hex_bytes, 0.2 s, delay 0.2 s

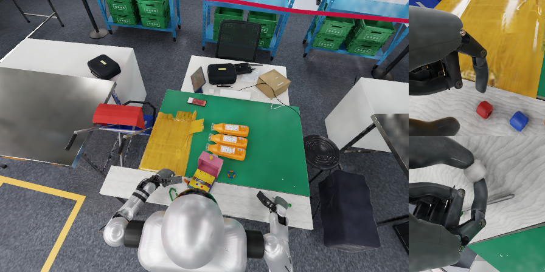R 484 1334 340, 7 99 12, 48 -14 87, 14, tips 21 110 108, 9 126 137, -4 97 79, -24 102 82, -45 98 76. L -178 1288 486, 37 93 3, -46 21 -86, 35, tips 0 -99 123, -5 -133 142, -11 -95 78, -31 -98 78, -52 -94 71. Camera 1341, 2 84 54, 100 -3 0

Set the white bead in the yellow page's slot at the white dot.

80681276C7FE808804FFF800800800800800800800800800800800800800800800800800800800800800A09800800800800800800800800800800800800800800800
